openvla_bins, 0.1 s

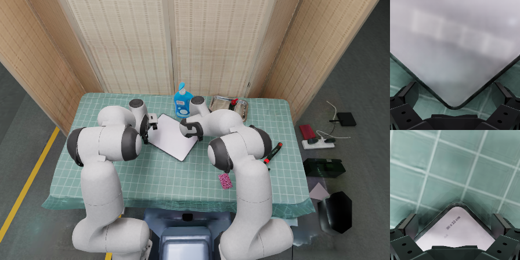R 16 26 1368, 1 53 85, 26 82 -52, 85. L -300 41 1341, -5 52 85, 25 83 -50, 85. Camera 1189, 2 -53 -85

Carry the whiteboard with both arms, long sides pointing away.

123 134 124 128 133 135 255 123 127 129 128 132 135 255
